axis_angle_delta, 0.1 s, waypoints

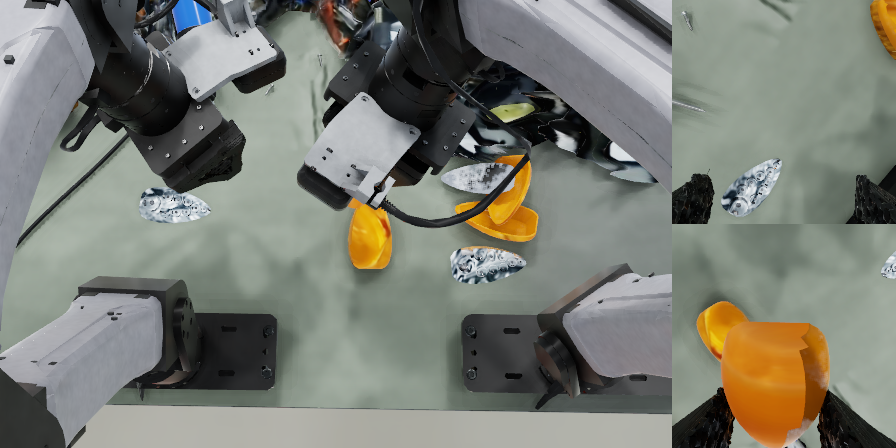R 149 5 120, -27 34 -90, 56 82 14, 40. L 172 138 113, -2 -24 -97, -80 -58 16, 66. Camera -36 2 704, 22 4 -97, 1 -100 -4

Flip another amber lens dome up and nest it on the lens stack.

right position: -2.4 -1.0 -3.5; rotation: -0.40 -0.64 0.65 40.7; gripper: 3.8
left position: -0.3 3.7 -1.4; rotation: 0.77 0.05 0.63 19.5; gripper: 6.6
